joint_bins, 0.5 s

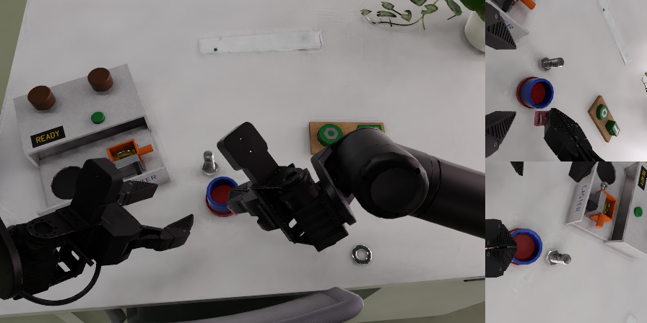R joints -58 -35 67 -113 -109 52 -56, 436 21 91, 41 35 -84, 64 -77 0, 1. L joints -39 78 -52 -133 78 39 9, 420 135 112, 50 -51 -70, -71 -70 0, 80. Camera 147 37 767, 47 -4 -88, -8 -100 0

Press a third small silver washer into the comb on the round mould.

119 149 133 161 142 131 144 0 128 128 128 128 128 128 128 188
